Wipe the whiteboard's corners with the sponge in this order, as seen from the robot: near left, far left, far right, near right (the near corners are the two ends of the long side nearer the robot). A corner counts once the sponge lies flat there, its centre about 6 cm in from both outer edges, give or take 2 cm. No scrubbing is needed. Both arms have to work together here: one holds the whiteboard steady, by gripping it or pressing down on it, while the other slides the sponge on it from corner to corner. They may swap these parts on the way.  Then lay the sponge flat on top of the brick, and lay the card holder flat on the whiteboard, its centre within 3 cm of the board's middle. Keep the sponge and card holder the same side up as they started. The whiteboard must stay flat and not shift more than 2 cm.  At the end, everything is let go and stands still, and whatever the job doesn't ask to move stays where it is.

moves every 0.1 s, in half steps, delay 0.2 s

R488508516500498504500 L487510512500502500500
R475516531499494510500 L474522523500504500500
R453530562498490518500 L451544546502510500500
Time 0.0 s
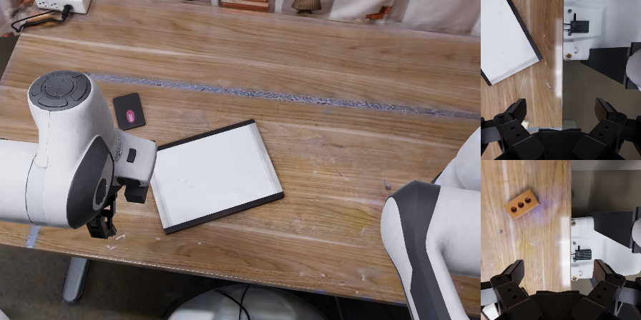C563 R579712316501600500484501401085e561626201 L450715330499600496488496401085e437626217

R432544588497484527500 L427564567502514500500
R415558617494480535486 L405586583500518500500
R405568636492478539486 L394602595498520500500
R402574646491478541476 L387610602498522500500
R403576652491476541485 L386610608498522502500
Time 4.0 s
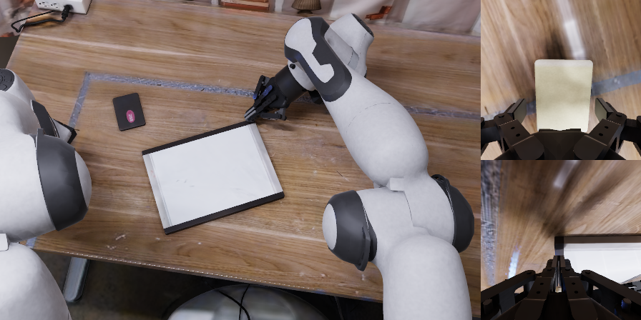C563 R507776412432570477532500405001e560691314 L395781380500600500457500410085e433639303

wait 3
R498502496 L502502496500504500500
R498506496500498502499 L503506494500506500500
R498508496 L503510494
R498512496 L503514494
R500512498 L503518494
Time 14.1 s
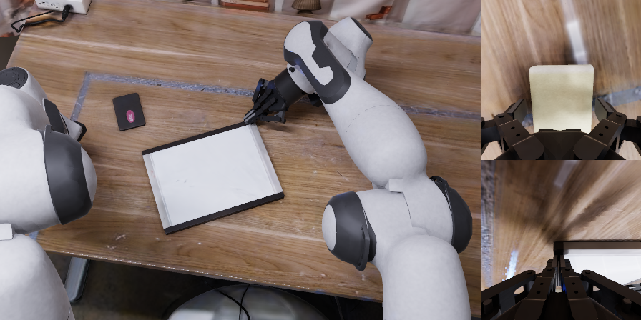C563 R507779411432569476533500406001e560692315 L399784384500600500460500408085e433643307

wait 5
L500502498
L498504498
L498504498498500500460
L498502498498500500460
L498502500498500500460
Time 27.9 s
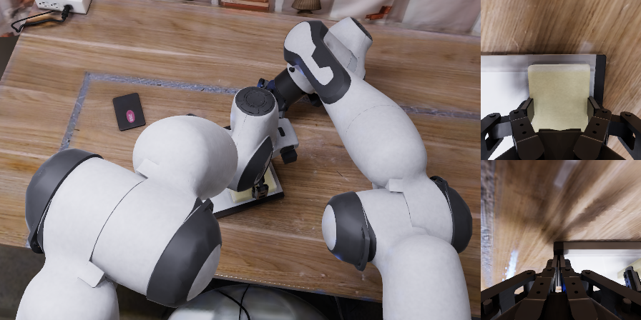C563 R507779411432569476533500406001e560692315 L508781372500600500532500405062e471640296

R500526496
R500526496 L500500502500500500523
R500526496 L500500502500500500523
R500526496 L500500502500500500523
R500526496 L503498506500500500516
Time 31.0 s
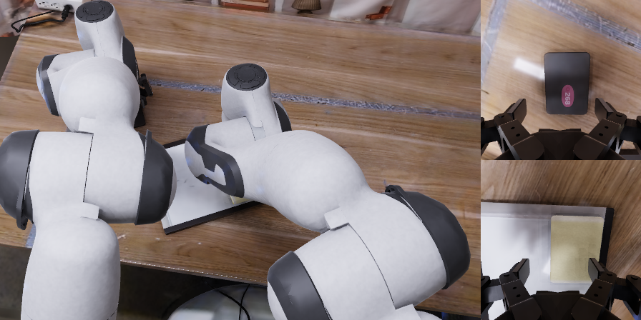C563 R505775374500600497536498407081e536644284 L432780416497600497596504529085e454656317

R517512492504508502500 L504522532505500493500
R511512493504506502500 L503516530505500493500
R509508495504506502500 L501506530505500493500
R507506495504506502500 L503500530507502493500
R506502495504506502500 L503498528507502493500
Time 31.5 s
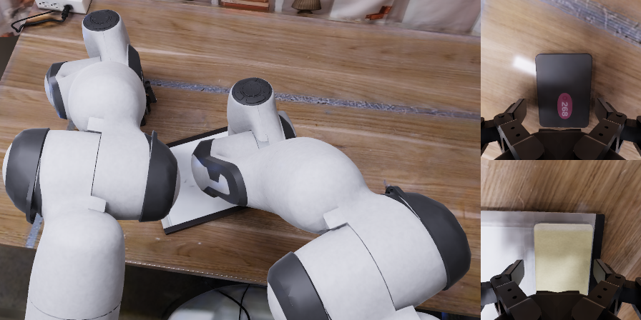C563 R507778372501600498535498407085e536644284 L433786417497600496596504529085e455661320

R506500495502506502500 L505496528507502493500
R506500495502506502500 L505496526505502493500
R506500495502506502500 L503496526505502493500
R506500495502506502500 L501498522506502495500
R506498495 L500500516
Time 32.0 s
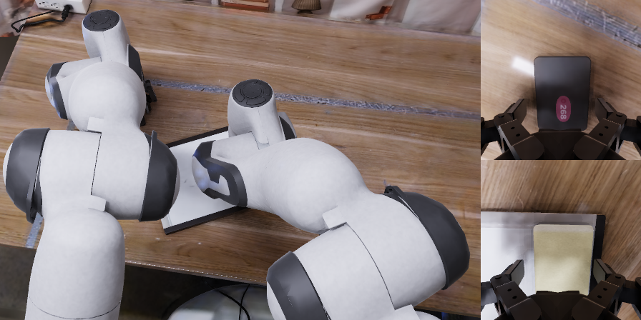C563 R508778372501600499535499406085e536644284 L433785419498600498596502530085e454661320

R504496496 L499502508
R502492496 L502502504
R500492496
R498492496
R496492496
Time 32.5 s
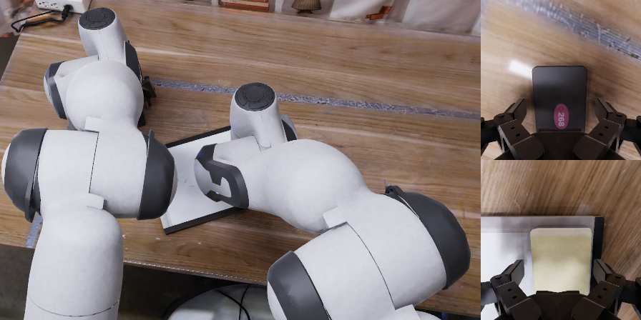C563 R509779372501600500533499406085e536644284 L433786420500600500596500529085e454662321

R498496496
hold
hold
hold
hold
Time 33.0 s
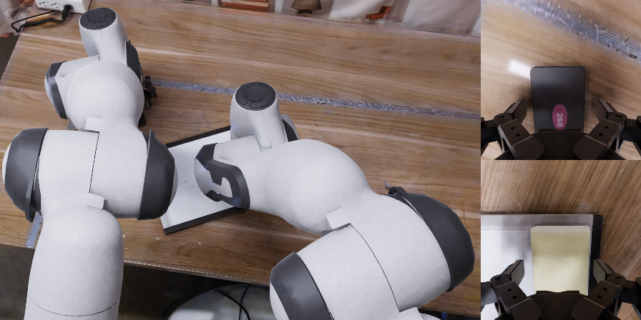C563 R508778372500600500533500406085e537643284 L434786421500600500596500529085e454662321

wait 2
R494506501
R492510499
R492514499
R494518501
R496522502
R498524504
R499524506
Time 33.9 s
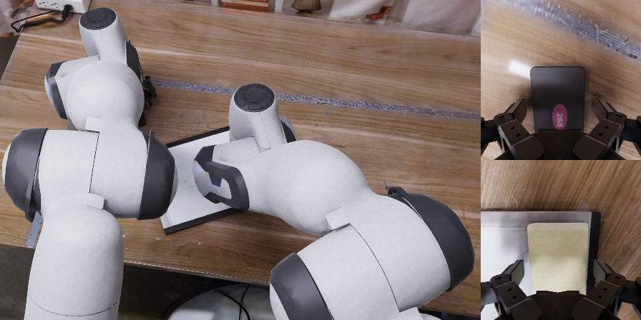C563 R507778371500600499533499406085e537643284 L434786421500600500596500529085e454662321

R497522508
R497518508
R497516510
R497514510 L500498496498500500460
R497514510 L500498496498500500460
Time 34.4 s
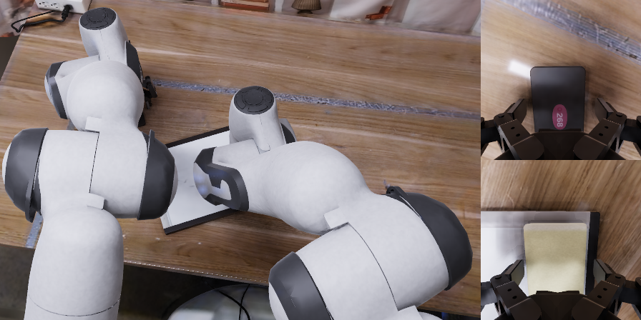C563 R508780370500600499533499406085e536644284 L434786421500600500596500529083e454662321

R497512508502500500460 L500498496498500500460
R497508508502500500460 L500498496498500500460
R495504507502500500460 L500498496498500500460
R495498507500500500460 L500500496498500500460
R495498507500500500460 L500478496498500500460
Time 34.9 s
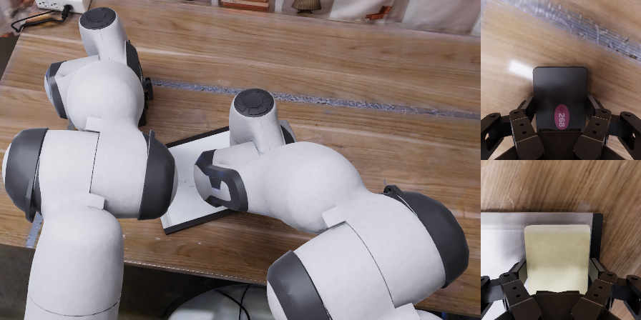C563 R508781371500600500533500406064e536645285 L433785421499600500596501529062e454662321

R496498502500500500460 L500458496
R498478500500500500460 L509422489
R500458498498500500460 L520390482
R519422492498514500490 L553382452
R538390482498530500490 L583388420
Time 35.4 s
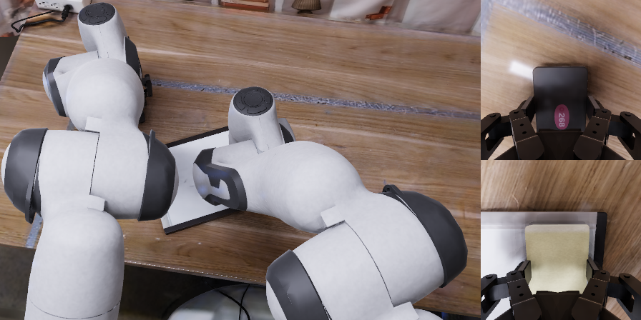C563 R507780373499600501532501405062e537643283 L434777421499600500596501528062e456656317

R589384466498552498490 L612418390
R629392449498570498490 L630448370
R663422427496580498490 L633474362
R679450413496584498490 L630488366
R680472407496586500490 L624496371
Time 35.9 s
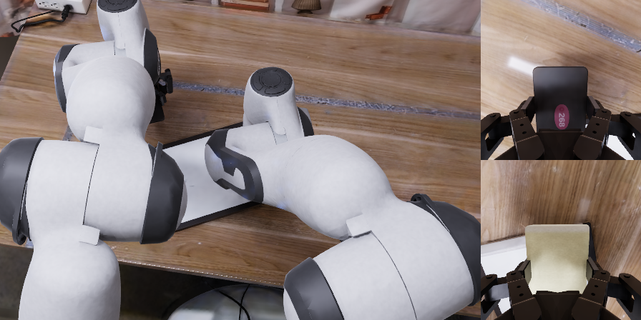C563 R523765373500600501496501400062e543636278 L456765405500600498596501528062e461643304

R677482407496588500490 L620498375
R671486414498588502490 L613504384506498499490
R668486418500588502490 L608510393506498499490
R666486420502588502490 L585524416506498499490
R662486421502586502490 L563536436
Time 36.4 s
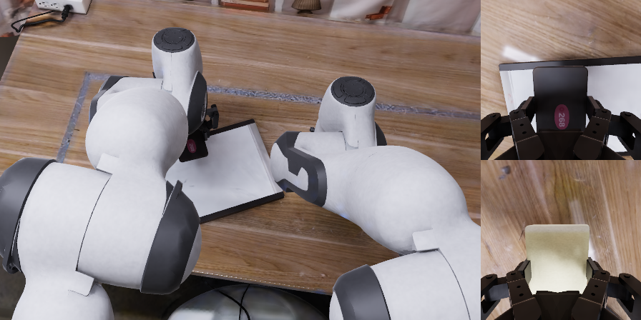C563 R553764363501600499447500415062e553630271 L477766386499600497596502528062e465636294

R660488421502586502490 L534546466
R658488421500586502490 L515552486
R651492426500558502490 L504550502506498499490
R643494429500532502490 L503548510504496498490
R618498438500512502490 L506542513
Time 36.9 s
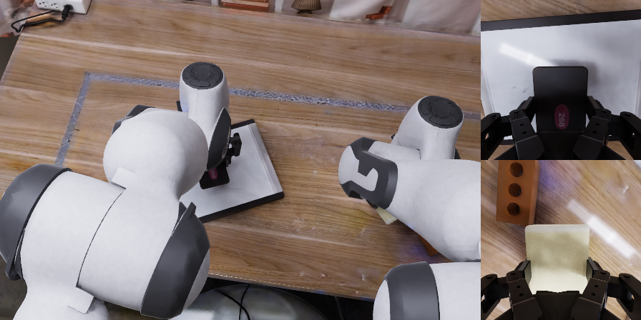C563 R586763354500600499410500456062e562627267 L485774376499600498596502528062e468635290

R595502447 L506534515
R563512456 L508524517
R542522465502494502490 L508516519
R519534472502494502490 L510510519506502497490
R505542477500494502490 L510508519506502497490
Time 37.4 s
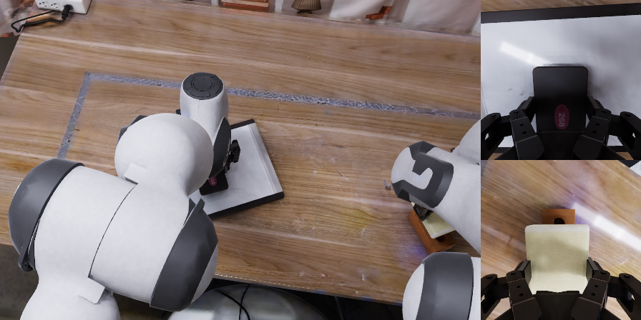C563 R606764347500600500407500463062e567627267 L484778375498600497596503529062e470637293

R498540480498494502490 L510508519
R494534485498492500490 L508508517
R494524487500492500490 L508508513
R497514488500494500490 L503506512
R497508488500494502490 L503504510
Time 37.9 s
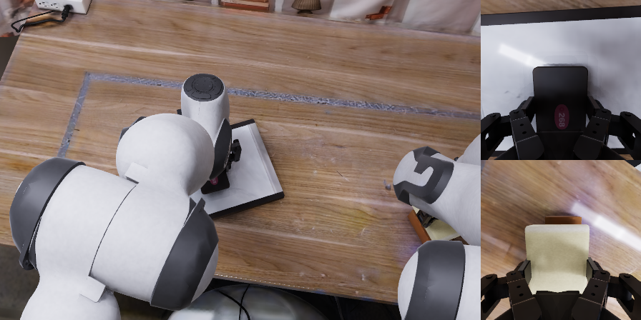C563 R607769346501600500407501463062e567628270 L485779377499600499596501529062e470637293

R499504488 L501502508
R499504488500494502490 L502500504
R497504488500494502490
R497504488
R497502488
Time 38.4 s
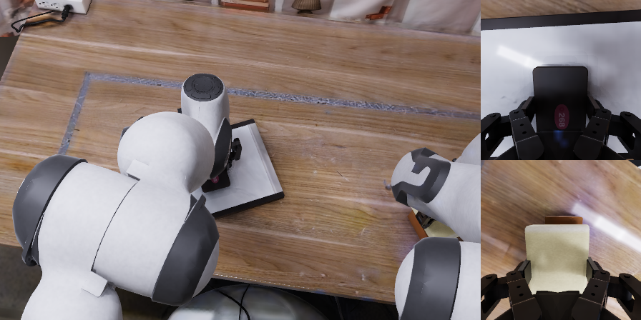C563 R607770346501600500408500462062e567628271 L485780378499600500596501529062e470638294

R497502492
R495498494
R496496498
R496496500
R498494500
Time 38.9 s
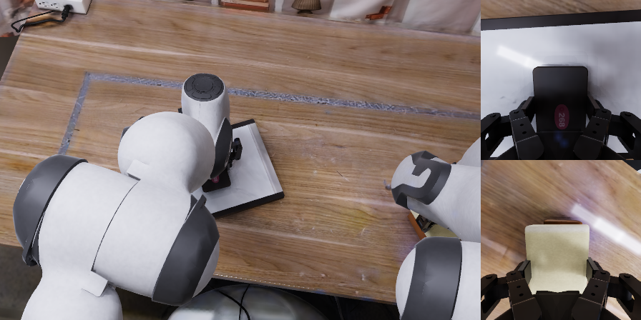C563 R607771344500600499408500460062e567628271 L486780378499600500596501529062e470638294

R498494500
R498494500
R498496498
hold
hold
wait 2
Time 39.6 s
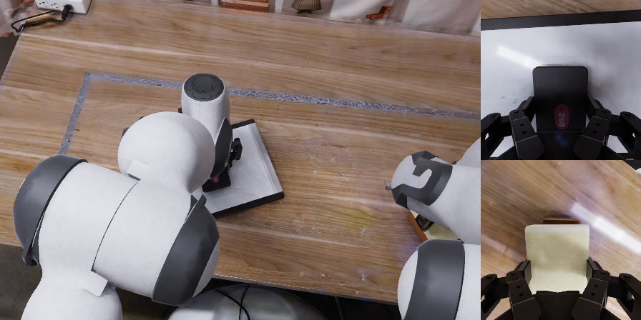C563 R606770344500600500408500460062e567628270 L486780378499600500596501529062e470638294

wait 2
R502504504
R501508506
R501514506
R501518506
R503522506 L498502498
R505524506 L498506498
R507528505 L498510498
R507530505 L498514498
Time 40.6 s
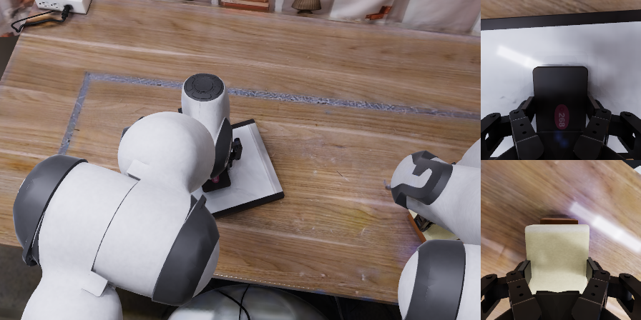C563 R605771344499600500408499461062e567628270 L486780378499600500596501529062e470638294

R507526505 L498516500
R507522507 L498520500
R507516507500500498523 L498516502
R507514509500500498523 L500514504
R507512509500500498523 L501510506502500500523
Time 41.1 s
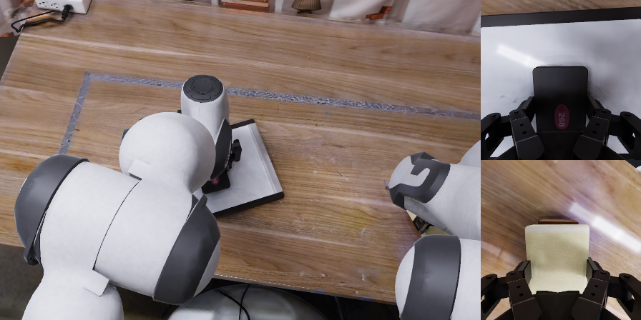C563 R605773344499600500408499461065e567629272 L485781377499600499596501529062e470639295

R507512509500498498517 L501508508502500500523
R505506507500498498508 L501506508502500500523
R505500507 L501506508502502500516
R503478508 L501502508502502500507
R503458508 L501496508
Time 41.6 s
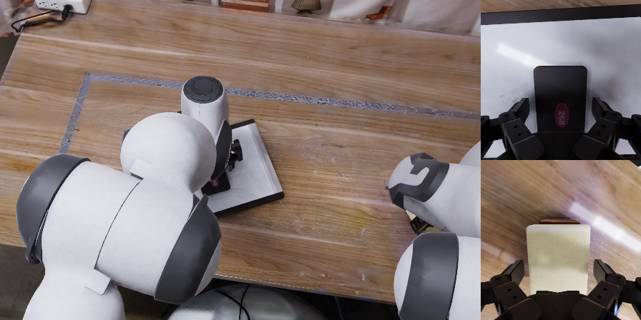C563 R606773344499600500408499461085e567629272 L485781377499600499596501529085e470639295

R502426504 L499478506
R500394498 L499458506
R493370495 L497422506
R489356491 L492390503
R486370487 L473356493
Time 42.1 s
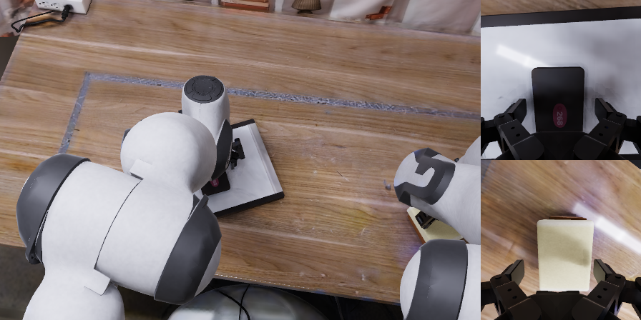C563 R608762347501600501409501459085e569626265 L486778379500600501596500528085e468636292

R488388483 L458334485
R490428481496504500500 L439340475496494500500
R492460479496504498500 L424356467496494500500
R496482480494504499500 L421392459494494501500
R498494480494504499500 L426424456494494503500
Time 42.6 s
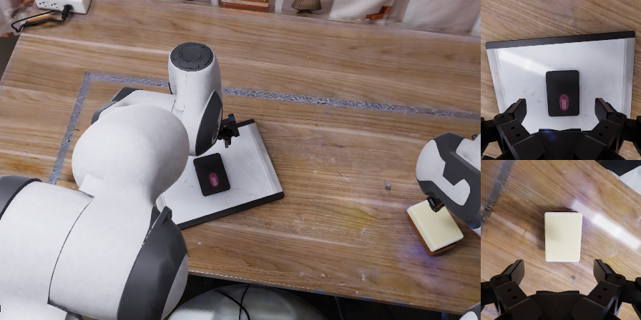C563 R607746347499600503409500459085e573622252 L479753381501600502596499527085e459629283

R498496480494504499500 L447456460494496503500
R498496482494504497500 L466478466494496505500
R498494486496504498500 L481490472494496505500
R497494490 L485494476494496505500
R497494494 L485494478496496504500
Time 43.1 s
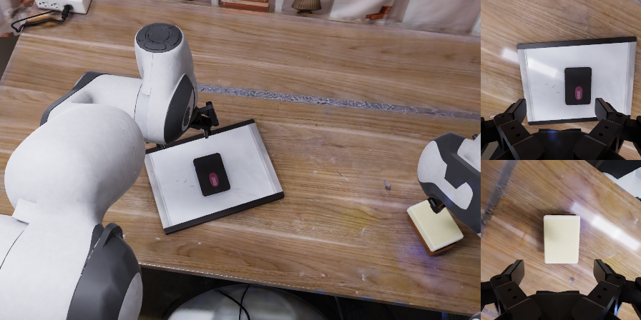C563 R607746346500600500408500460085e574621250 L473746378502600501596498527085e452624277

R498496496 L486492480496496504500
R498498496 L488492481
L492490487
L495492493
L498496496
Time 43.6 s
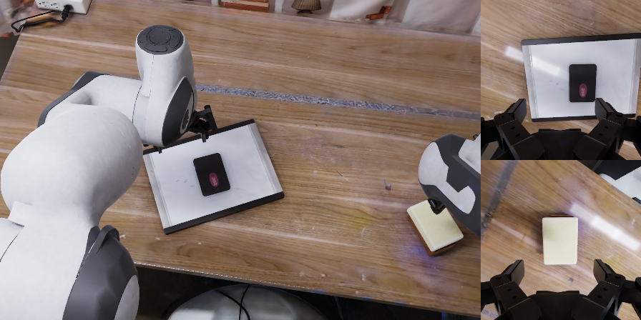C563 R606746345499600500408499461085e574621249 L471746376500600499596501529085e451624276

hold
hold
L500504502
L500502504
L502502504
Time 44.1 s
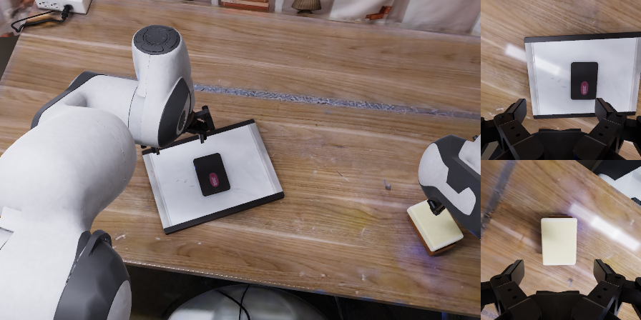C563 R606746345499600500408499461085e574621249 L471746375500600499596501529085e450623275

L502502504
L502502504
L502502504
L500502504
L500502504
L500502504
L500502504
L501502506
L499502506
L499502506
L499502506
L501502506
L501500506
L501500506
L502500504
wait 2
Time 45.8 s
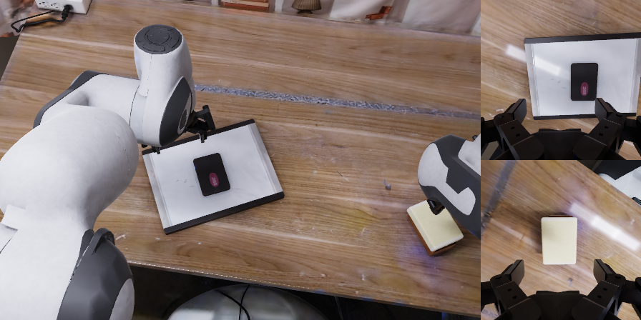C563 R606746345499600500408500461085e574621249 L471746376499600499596501529085e451624275

done
